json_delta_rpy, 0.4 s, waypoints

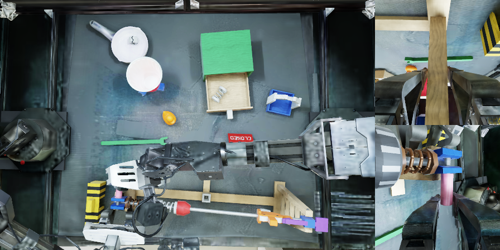R -109 161 173, -37 64 -67, 6 74 67, 15. L -167 169 101, 66 -4 -75, 5 100 0, 24. Camera -9 -22 846, 7 2 -100, 1 -100 -2

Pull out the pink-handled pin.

{"right": {"position": {"x": 68.7, "y": -59.3, "z": -15.7}, "rotation": {"roll": -8.3, "pitch": 2.1, "yaw": -8.3}, "grip": 0.00}, "left": {"position": {"x": 1.6, "y": -0.1, "z": 0.4}, "rotation": {"roll": 0.0, "pitch": 0.0, "yaw": 0.2}, "grip": 0.00}}
